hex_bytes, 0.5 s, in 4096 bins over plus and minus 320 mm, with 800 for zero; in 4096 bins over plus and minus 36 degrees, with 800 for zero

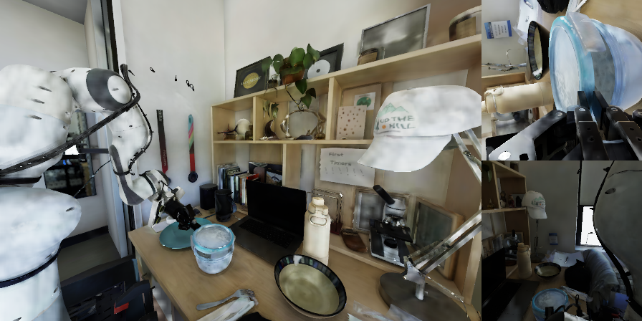R -188 360 602, 82 40 -42, -35 92 18, 12. Camera 483, 0 13 99, 100 0 0

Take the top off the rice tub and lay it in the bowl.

7FF74C7E6800800800FEB
